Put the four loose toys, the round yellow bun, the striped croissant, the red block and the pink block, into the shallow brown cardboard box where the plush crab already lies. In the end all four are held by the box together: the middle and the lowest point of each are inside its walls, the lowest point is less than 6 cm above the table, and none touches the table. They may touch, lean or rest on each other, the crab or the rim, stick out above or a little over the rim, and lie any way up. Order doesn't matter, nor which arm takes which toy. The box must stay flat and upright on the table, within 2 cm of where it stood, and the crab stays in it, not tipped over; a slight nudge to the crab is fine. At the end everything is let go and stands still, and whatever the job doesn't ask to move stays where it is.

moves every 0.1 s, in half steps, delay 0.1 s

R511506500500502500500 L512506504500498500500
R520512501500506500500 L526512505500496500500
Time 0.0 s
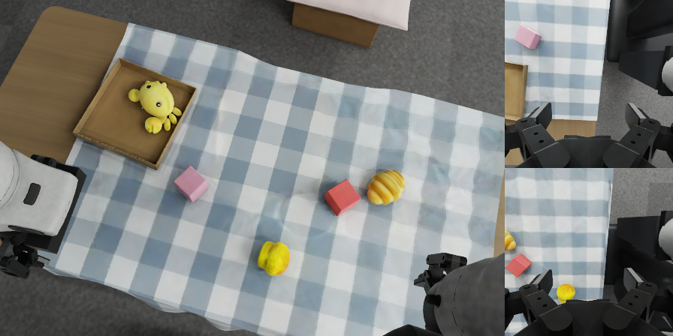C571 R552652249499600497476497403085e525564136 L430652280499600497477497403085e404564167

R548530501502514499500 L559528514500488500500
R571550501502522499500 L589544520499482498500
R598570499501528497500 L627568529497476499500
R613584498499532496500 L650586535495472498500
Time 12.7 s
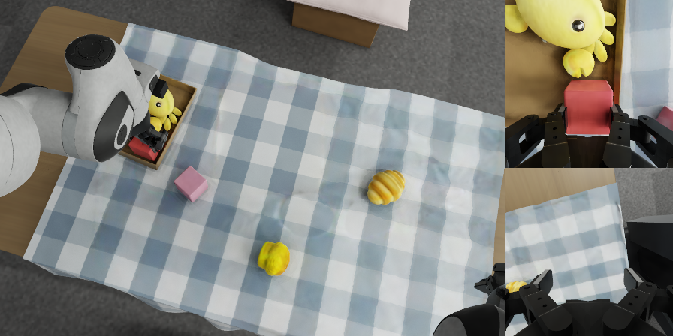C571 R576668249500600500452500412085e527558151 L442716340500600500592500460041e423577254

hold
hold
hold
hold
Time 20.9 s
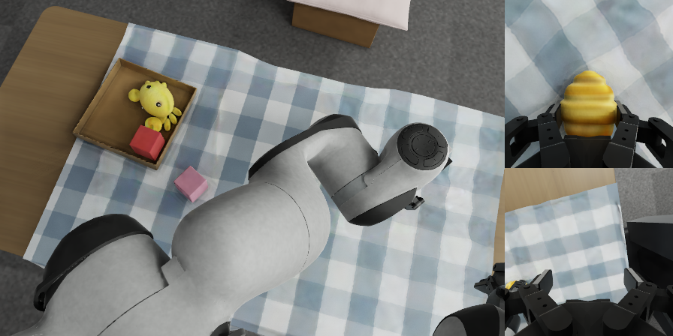C571 R576668249500600500452500412085e527558151 L569722315515598513562501422056e471609249

hold
L497486499
L497472499
L478434504498502501490
L460398507
L416380515498506501490
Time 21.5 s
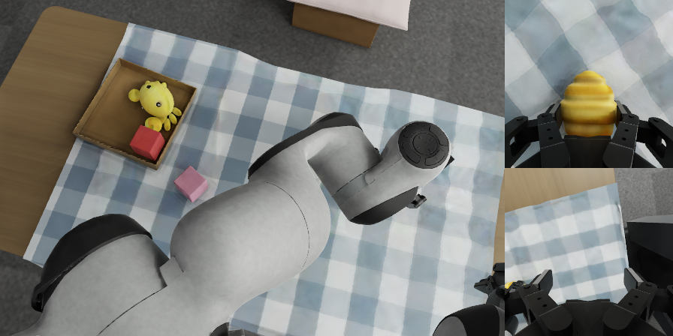C571 R576668249500600500452500412085e527558151 L570719316516598514563501422056e470607249

L376374517496508501490
L333398521494512502490
L308422518493514503490
L301456512492516501490
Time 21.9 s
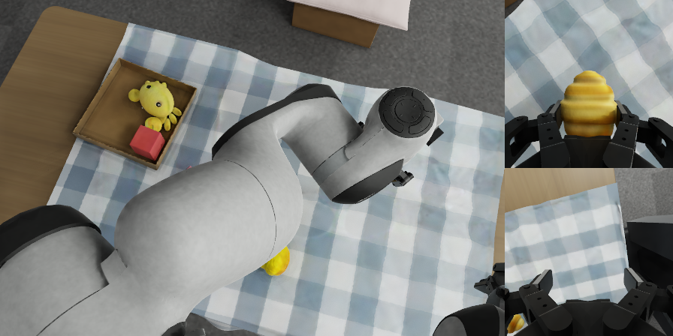C571 R576668249500600500452500412085e527558151 L556703324515598516561503421056e462594248

L304478508491516499490
L312492506492516497490
L318496505492516497490
L321494508494516496490
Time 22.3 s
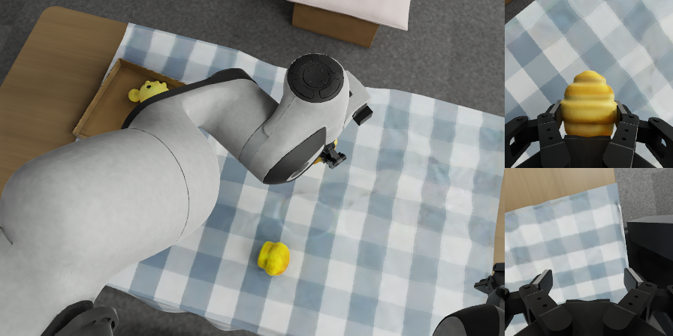C571 R576668249500600500452500412085e527558151 L527700331515598513557503418056e447581249

L325490511497516497490
L327486513497516497490
L330484514497516497490
L332484513496516495490
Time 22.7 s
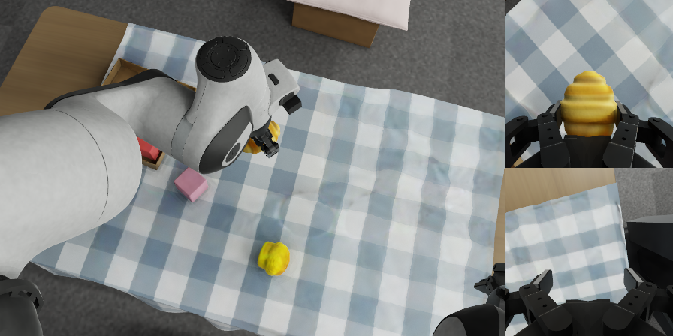C571 R576668249500600500452500412085e527558151 L499700337515598511553502415056e435576249

L333486517498516494490
L335488516498518494490
L336488518499518496490
L338488519499516496490
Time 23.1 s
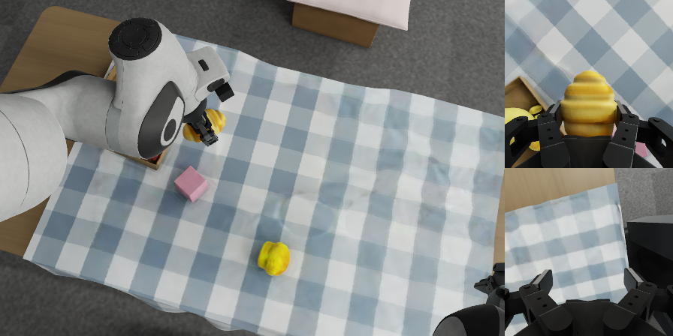C571 R576668249500600500452500412085e527558151 L471700343515598510548502412056e425573249

L340488518498516494490
L348488517496516495490
L353488518496516495490
L377488515496514495490
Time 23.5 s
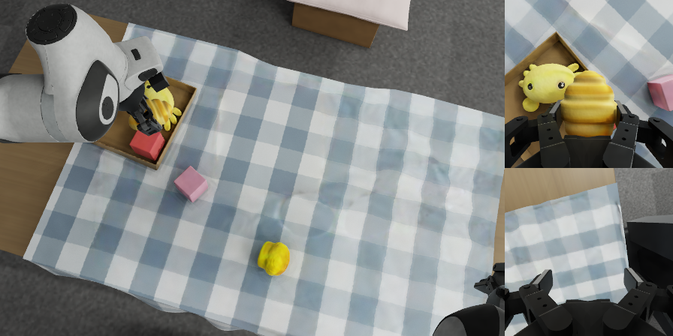C571 R576668249500600500452500412085e527558151 L444700349516598510543502410056e416572249

L399486517498514494490
L437486514498512494490
L463488510497512493490
L490496506497510493490
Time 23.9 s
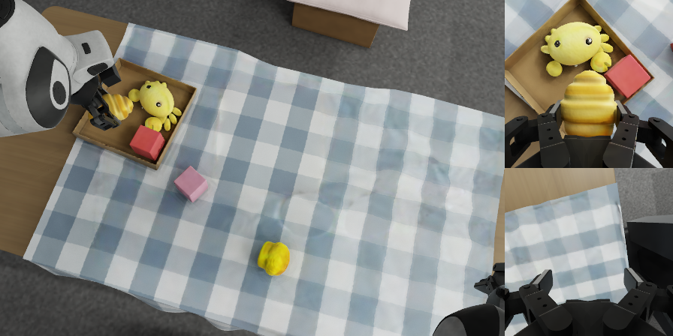C571 R576668249500600500452500412085e527558151 L426699351515598509540502408056e410572249

L505502502497508493490
L511524500497506493490
L511546500497506493490
L511562500497506493490
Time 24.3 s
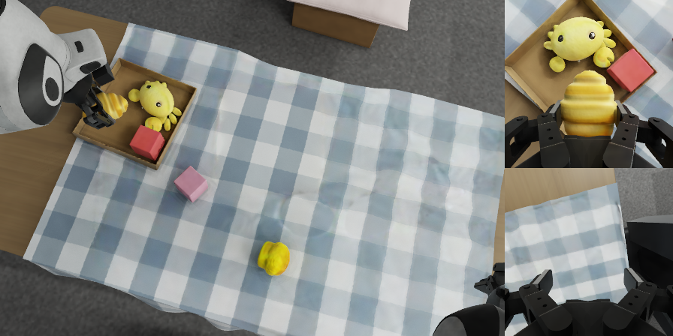C571 R576668249500600500452500412085e527558151 L425700352516598509539502408056e409572250

L510570505500506494490
L511560506500506494490
L511546506500506494490
L510526509500506494490
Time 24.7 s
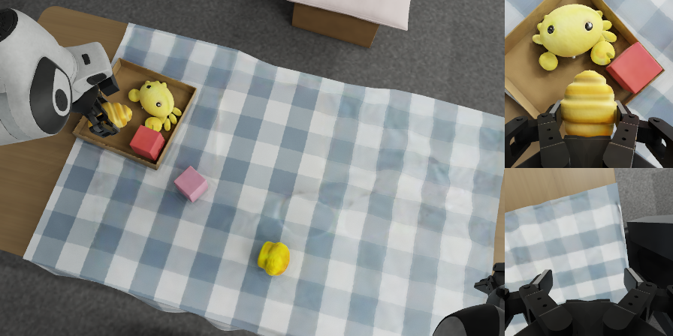C571 R576668249500600500452500412085e527558151 L425708351516598507539500408056e409575254

L511510511502506495490
L509502514502506495490
L511500513502506495490
L511500511502506495490
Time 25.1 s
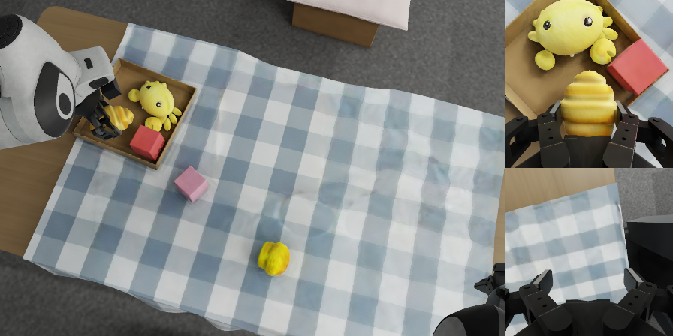C571 R576668249500600500452500412085e527558151 L425710351516598507539500408056e409577255

L510502509500506496490
L509514507500506496490
L508526505
L508538503
